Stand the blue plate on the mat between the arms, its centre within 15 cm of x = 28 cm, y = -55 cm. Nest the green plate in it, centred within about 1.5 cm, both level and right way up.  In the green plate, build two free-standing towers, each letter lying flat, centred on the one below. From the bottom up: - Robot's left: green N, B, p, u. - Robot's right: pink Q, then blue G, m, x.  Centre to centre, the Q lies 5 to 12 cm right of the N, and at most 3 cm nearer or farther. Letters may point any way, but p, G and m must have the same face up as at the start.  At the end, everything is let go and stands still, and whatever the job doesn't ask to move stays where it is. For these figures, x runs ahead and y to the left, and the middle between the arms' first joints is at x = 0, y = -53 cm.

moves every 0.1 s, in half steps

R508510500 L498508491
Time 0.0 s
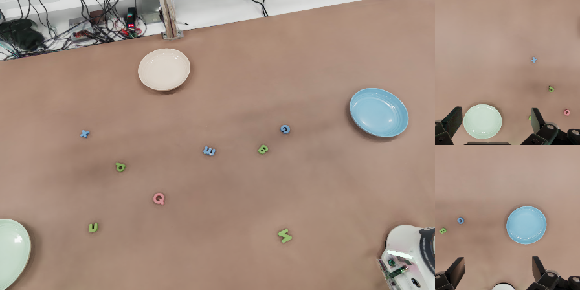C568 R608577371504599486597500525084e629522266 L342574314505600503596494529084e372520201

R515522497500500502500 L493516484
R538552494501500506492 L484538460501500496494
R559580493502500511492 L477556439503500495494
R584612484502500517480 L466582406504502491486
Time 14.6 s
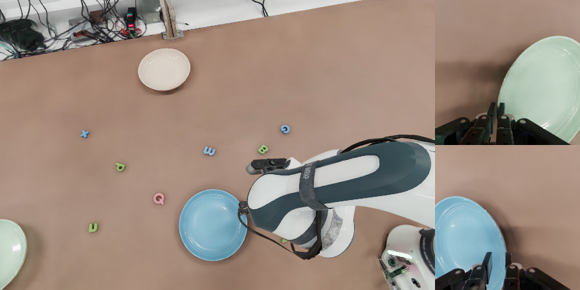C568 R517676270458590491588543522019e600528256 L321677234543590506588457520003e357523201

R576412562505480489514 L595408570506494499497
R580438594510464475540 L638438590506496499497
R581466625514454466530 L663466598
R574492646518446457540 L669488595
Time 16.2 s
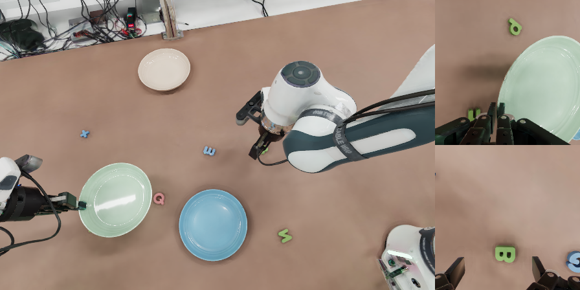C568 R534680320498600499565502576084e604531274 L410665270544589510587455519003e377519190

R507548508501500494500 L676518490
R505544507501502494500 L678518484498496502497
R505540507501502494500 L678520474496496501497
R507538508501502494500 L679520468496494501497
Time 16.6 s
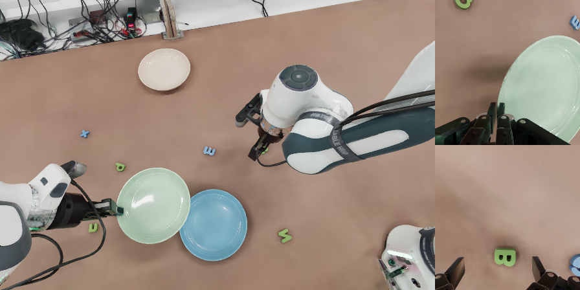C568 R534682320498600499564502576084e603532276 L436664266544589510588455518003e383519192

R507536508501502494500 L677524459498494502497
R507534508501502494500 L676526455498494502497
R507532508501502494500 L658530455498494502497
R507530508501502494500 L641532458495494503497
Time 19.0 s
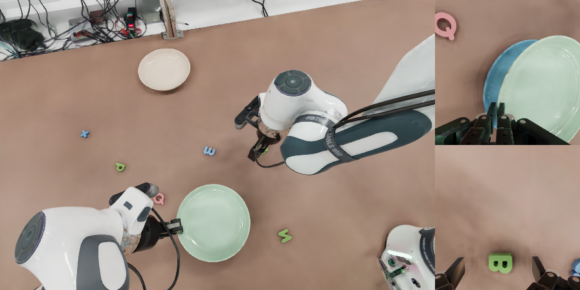C568 R535686321500600500565500576084e601535278 L472669256542590510587457522003e399523202

L498496498
L498496498
L498496500
L498496500
L498496500
L498496498
L498496498
L497498497
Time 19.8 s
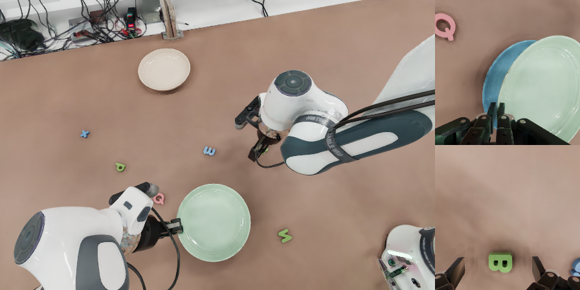C568 R535686321500600500565500576084e601535278 L473669256543590510587456521003e399523202

L497500497
L497502495
L497502495
L497500497
hold
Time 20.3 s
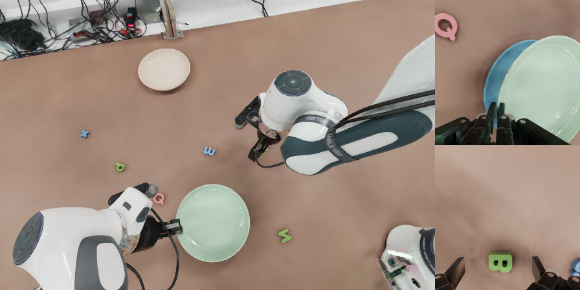C568 R535686321500600500565500576084e601535278 L472669255542590510587457521003e399523202

hold
hold
hold
hold
L502516500
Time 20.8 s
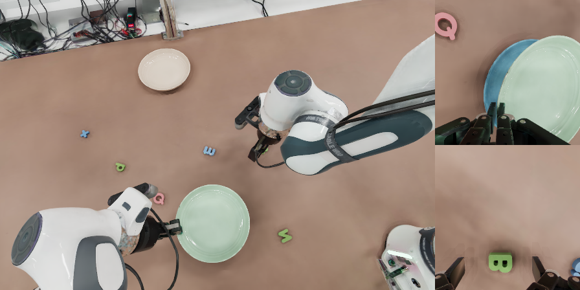C568 R535686321500600500565500576084e601535278 L472669255543590510587456521003e399523201

L502530500
L502544500502500502497
L506556501
L509558506
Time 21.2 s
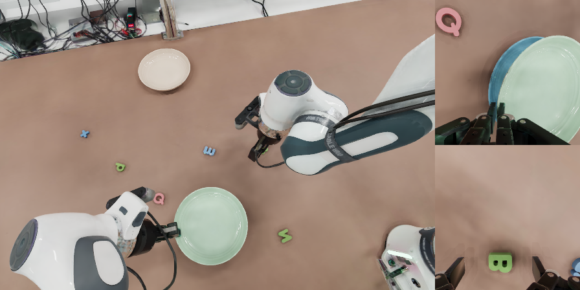C568 R535686321500600500565500576084e601535278 L471671253544589510587455521003e400524203

L512558511
L513552515
L511546517
L509540516
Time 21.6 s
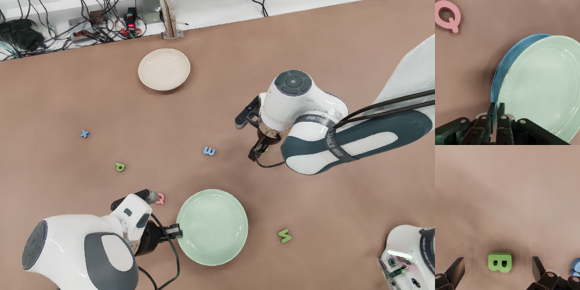C568 R535686321500600500565500576084e601535278 L471675253544589510587455521003e402526207

L507536516
L505532513
L505530513
L505526513503500507497
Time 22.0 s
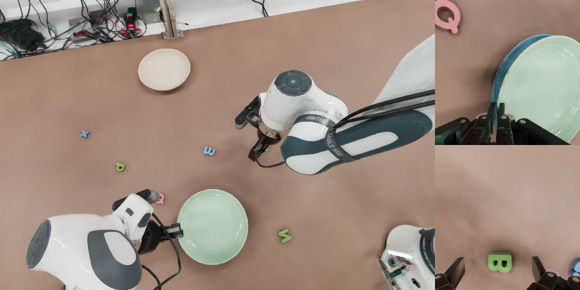C568 R535686321500600500565500576084e601535278 L472677254544589510587455521003e404527208

L505524513503500507497
L506524511
L504524511
L504524509
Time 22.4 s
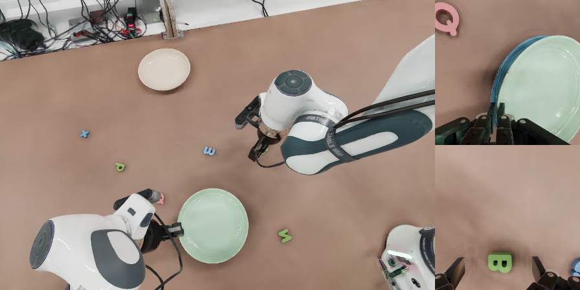C568 R535686321500600500565500576084e601535278 L472678255543590511587456520003e405527209

L503520507
L501514504
L500504502
hold
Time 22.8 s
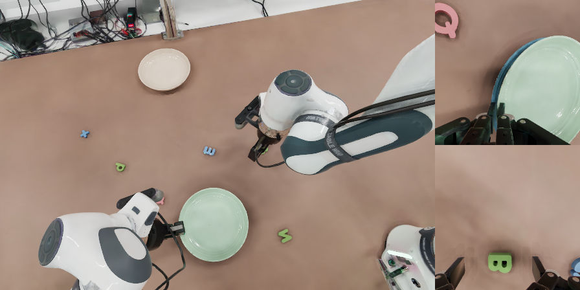C568 R535686321500600500565500576084e601535278 L472680255541590511588457521003e406529211

hold
hold
L500500498498500498515
L500500498498500498515
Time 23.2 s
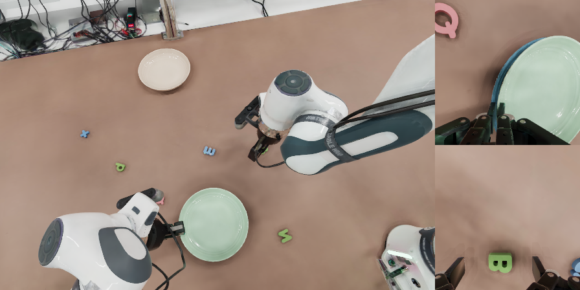C568 R535686321500600500565500576084e601535278 L472680255542590511588457521009e406529211

L500500498498500498514
L497502497
L491494494
L488484491
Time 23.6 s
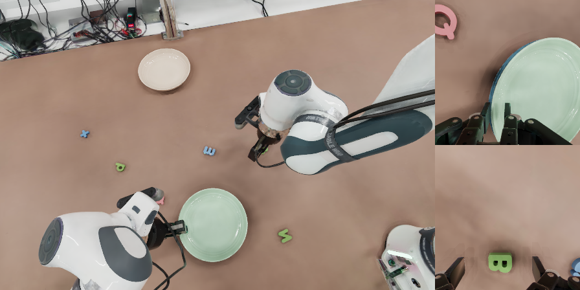C568 R535686321500600500565500576084e601535278 L473679256542590511588457521018e406528211

L473458494
L458432497
L440420511498504510520
L427416525496506518520
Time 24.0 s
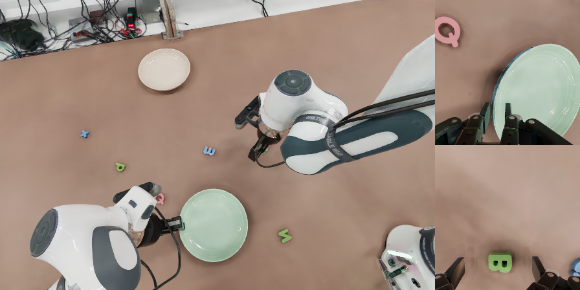C568 R535686321500600500565500576084e601535278 L470675258540591510589459520025e403526208

L415434549494512536540
L419452560492514543540e439476472
L419470560492512547540e455486492
L416496574491516557535e477502528
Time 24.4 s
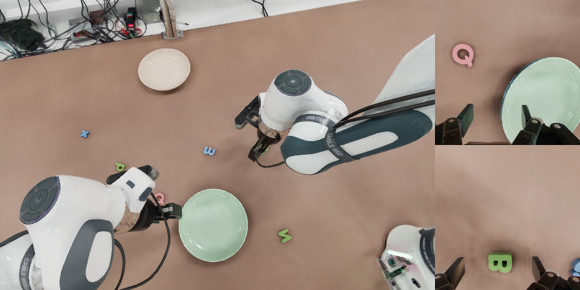C568 R535686321500600500565500576084e601535278 L464670264529596505595471515067e396523205

L415516590492516566523e502518556
L424536592493514558511e518528574
L438558595495510548500e534540587
L461572575499504531500
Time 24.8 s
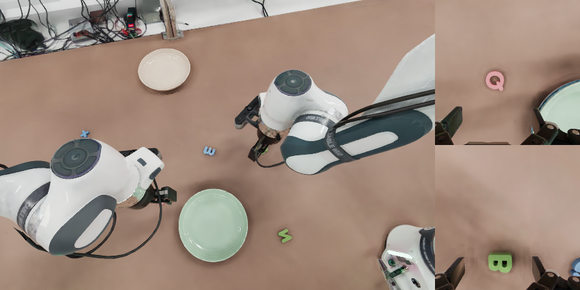C568 R535686321500600500565500576084e601535278 L453673275505600500600495508084e396525211

L488578546499502514500
L500566516500500508500
L506548510
L508528510
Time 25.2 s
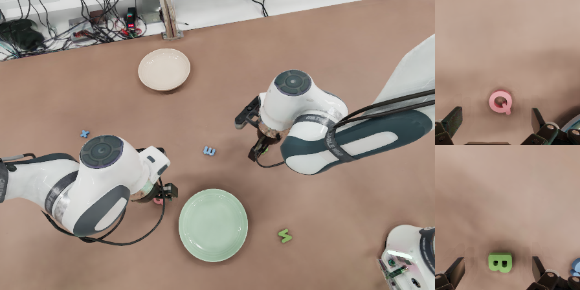C568 R535686321500600500565500576084e601535278 L451684278501600497600500508084e402531220

L508516510
L506508510
L506506510
L507504508
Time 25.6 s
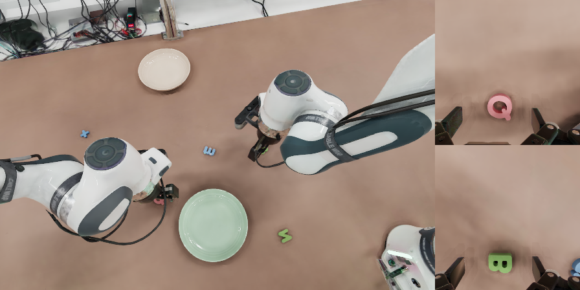C568 R535686321500600500565500576084e601535278 L451687278501600497600500508084e403533222

L507504508
L507500508
L507498508
L507496508
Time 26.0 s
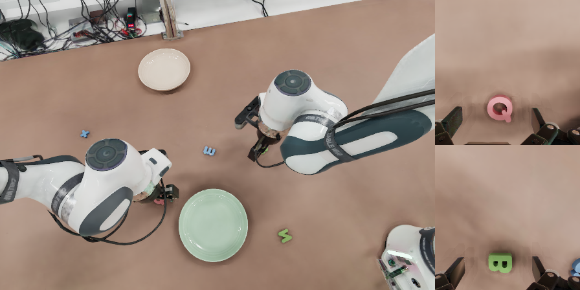C568 R535686321500600500565500576084e601535278 L451687278501600497600500508084e403533223

L507496508
L507494508
L507496506
L506496501
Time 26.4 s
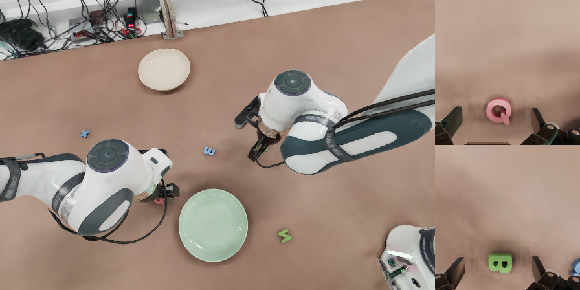C568 R535686321500600500565500576084e601535278 L452687279500600500600500508084e403533223

L504498499
L503498497
hold
hold
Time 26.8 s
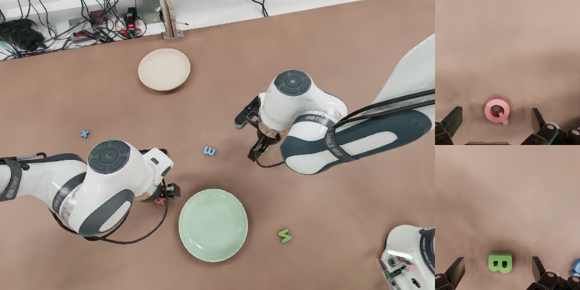C568 R535686321500600500565500576084e601535278 L452687279500600500600500508084e404533223

hold
L500500498500500500460
L500500500500500500460
L500500500500500500460
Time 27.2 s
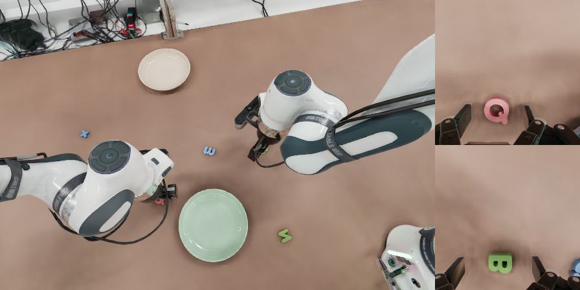C568 R535686321500600500565500576084e601535278 L452687279500600500600500508058e404533223

L498500500500500500460
L498500500500500500460
L498500500500500500460
L498500500500500500470
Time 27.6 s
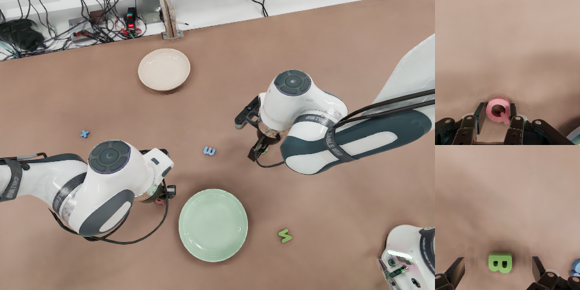C568 R535686321500600500565500576084e601535278 L452687279500600500600500508031e403533223

L498500500500500500470
L498488500500500500470
L498476500
L504442499
L509408496
L530388486
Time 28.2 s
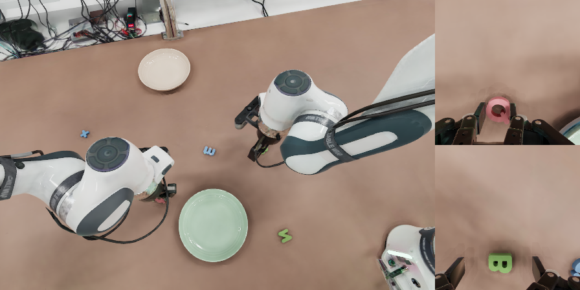C568 R535686321500600500565500576084e601535278 L454682280500600501600500508031e402531220

L550382476
L586406462
L613436451
L642468443
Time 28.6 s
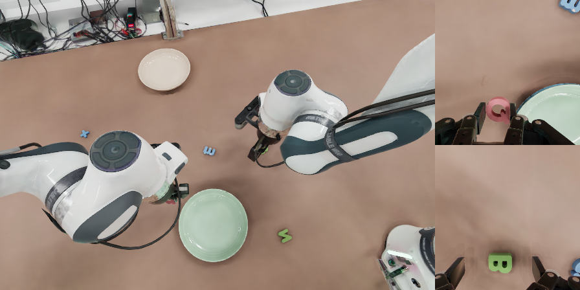C568 R535686321500600500565500576084e601535278 L466668275501600502600499508031e401527212

L657488441
L659506447
L657518457
L632536470495500503490
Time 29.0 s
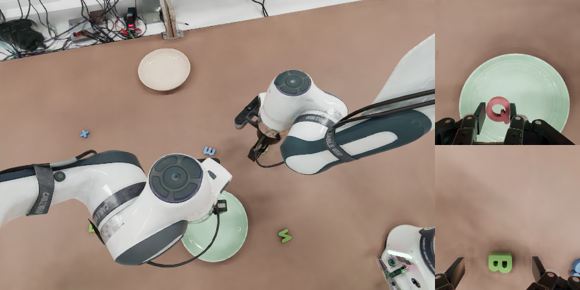C568 R535686321500600500565500576084e601535278 L490666265501600502600498508031e408530213

L607550481495500503490
L572558491495500503490
L548562498
L530554503
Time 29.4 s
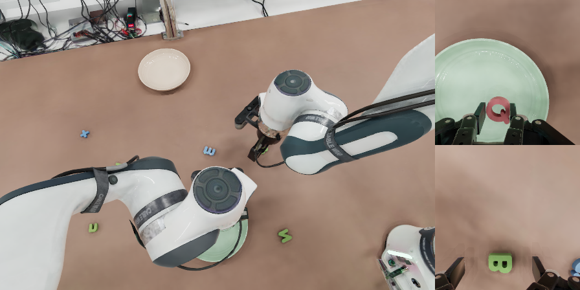C568 R535686321500600500565500576084e601535278 L500674262501600500600499508031e417536217

L521546507
L515536507
L511530507
L509522506
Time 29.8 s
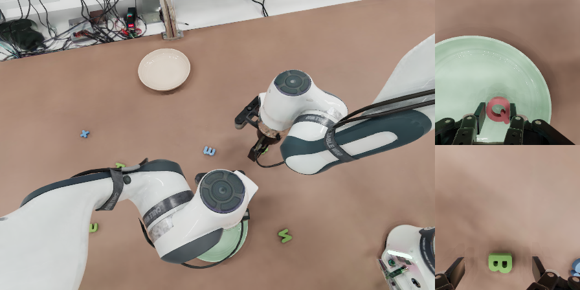C568 R535686321500600500565500576084e601535278 L501680262500600500600500508031e420540220

L509520506
L509516506
L508514508
L508510508
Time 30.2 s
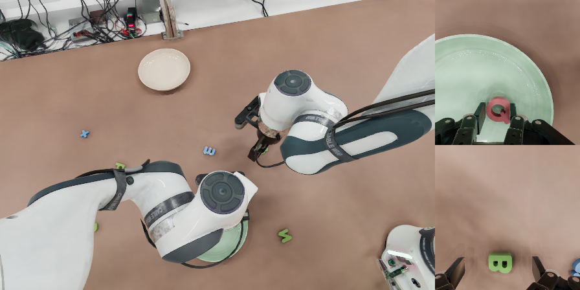C568 R535686321500600500565500576084e601535278 L502682262500600499600500508031e420541220

L508508508
L507506508
L507504508
L507504506
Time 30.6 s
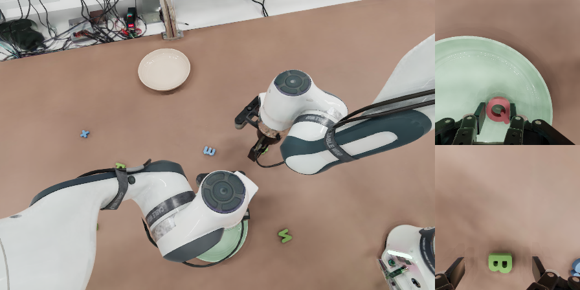C568 R535686321500600500565500576084e601535278 L502682263500600500600500508031e421541220

L505504503
hold
hold
hold
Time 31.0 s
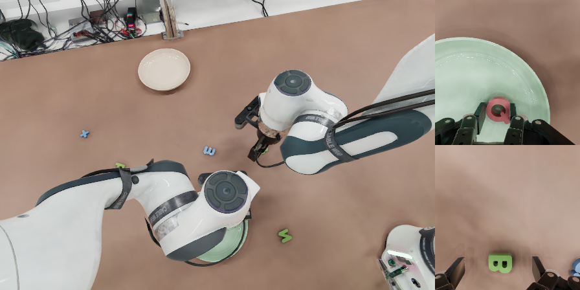C568 R535686321500600500565500576084e601535278 L503683263500600500600500508031e422542221

L496498499
L496498499
L497498497
L497498497
L497498497
L497498497
L497498497
L497498497
L497498497
L497498497
L497498497
L498496498
L498496498
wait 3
L498496500500500500517
L498498500500500500517
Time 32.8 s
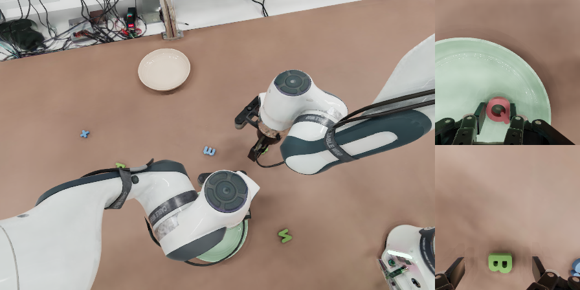C568 R535686321500600500565500576084e601535278 L503683263500600500600500508035e422542220

L498486498500500500517
L498476498500500500509
L507446497
L514422493
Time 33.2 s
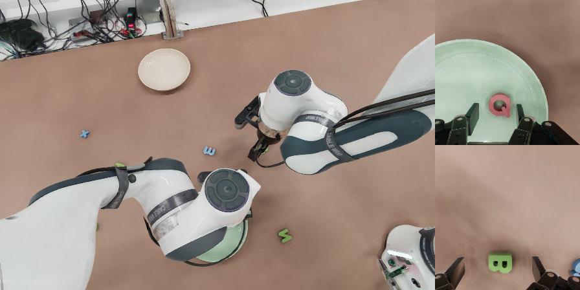C568 R535686321500600500565500576084e601535278 L503679263500600500600500508047e421540219

L542418487498522500509
L570424481498544500509
L599454477498572498522
L617484479498590498514
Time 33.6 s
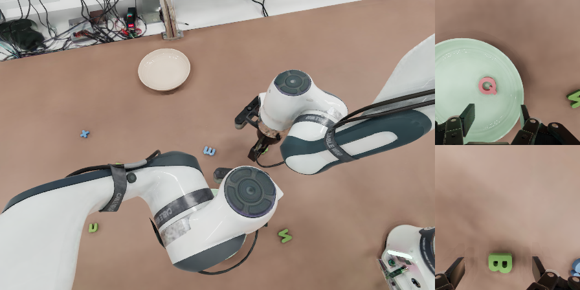C568 R535686321500600500565500576084e601535278 L511666259500600500599500485064e419538216

L625510483498602500527
L630530486498606500514
L636542489498608500512
L639548490498608500500
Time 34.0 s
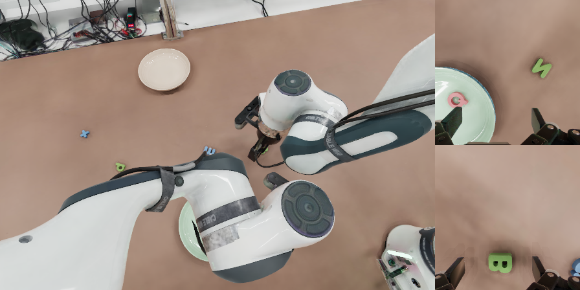C568 R535686321500600500565500576084e601535278 L526665254499600501577501436084e427545219

L635564491498596500500
L629576492496584499500
L603594496496554499500
L579606503496530499500
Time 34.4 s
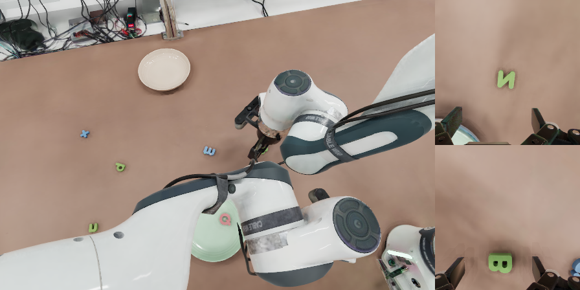C568 R535686321500600500565500576084e601535278 L541673251499600500548501412084e437558222

L553598510498514500500
L536584514498508498500
L525562516500506498500
L521544517501506496500
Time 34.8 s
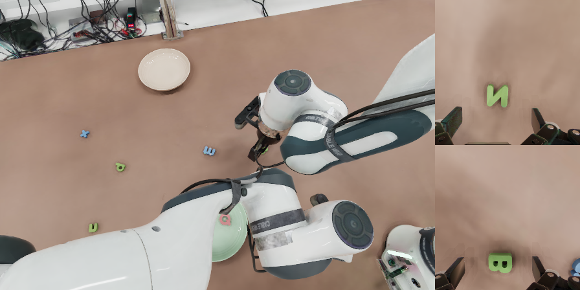C568 R535686321500600500565500576084e601535278 L544683250498600499545500411084e441567223

L521532515503506497500
L521528515503506497500
L522524513503506497500
L520524513503506497500
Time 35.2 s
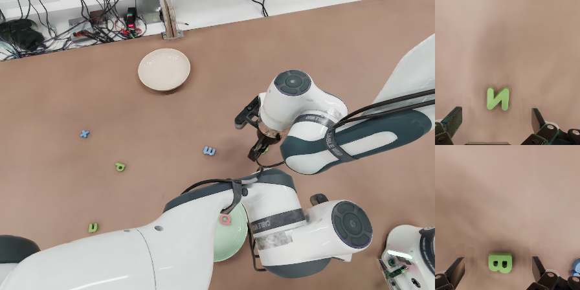C568 R535686321500600500565500576084e601535278 L544684251498600499545500411084e442568224

L518524512501506496500
L518524512501504496500
L518524512501504496500
L516524510
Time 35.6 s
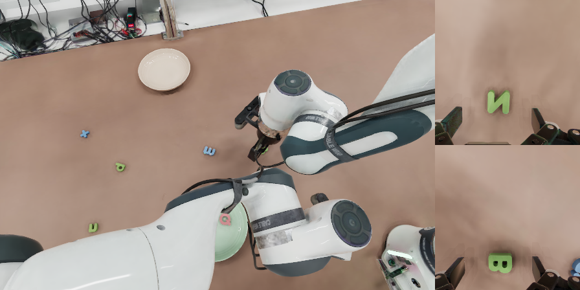C568 R535686321500600500565500576084e601535278 L545685252499600499544500410084e442570224

L513518507
L509510504
L504500501
L502494500
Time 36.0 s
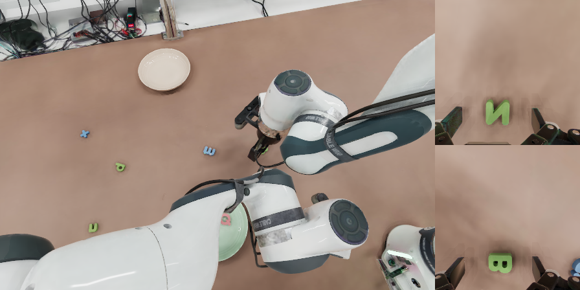C568 R535686321500600500565500576084e601535278 L547688252500600499543500410084e443572224

L498492500
L496494499
L494496499
L492496498
L492496498
L492496498
L492496498
L492496498
L492496498
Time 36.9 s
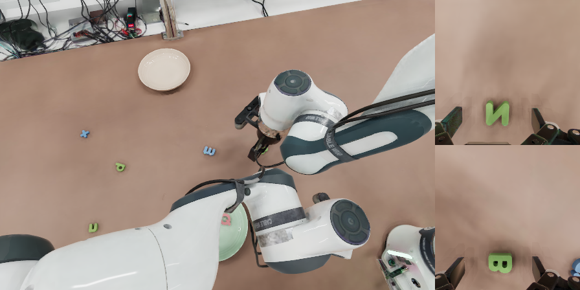C568 R535686321500600500565500576084e601535278 L547687252500600500543500410084e443572224

L492498498
L492498498
L494500499
L496500499
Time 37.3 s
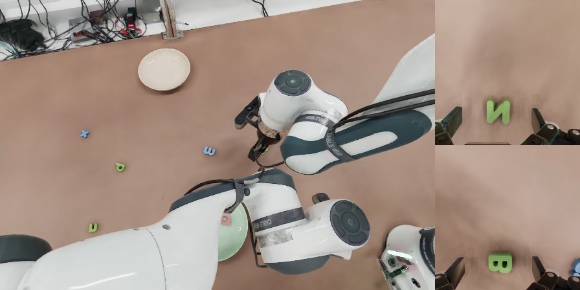C568 R535686321500600500565500576084e601535278 L546687252500600500543500410084e443572224

hold
hold
hold
hold
L500500500500500500460
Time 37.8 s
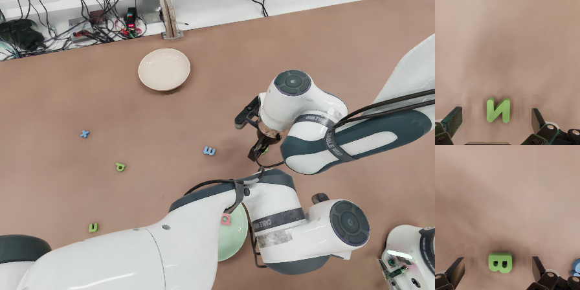C568 R535686321500600500565500576084e601535278 L546687252500600500543500410083e443571224

L500500500500500500460
L500500500500500500460
L500500500500500500460
L500500500500500500460
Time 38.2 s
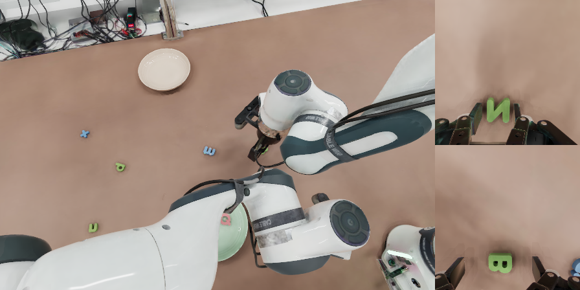C568 R535686321500600500565500576084e601535278 L546687252500600500543500410034e443571224

L500500500500500500460
L500500500500500500472
L500500500500500500472
L500486500500500500472
L500474500
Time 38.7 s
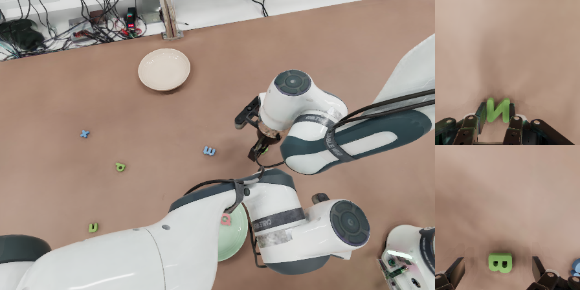C568 R535686321500600500565500576084e601535278 L546687252500600500543500410028e443571224

L494438501
L486408499
L455396500
L424396500
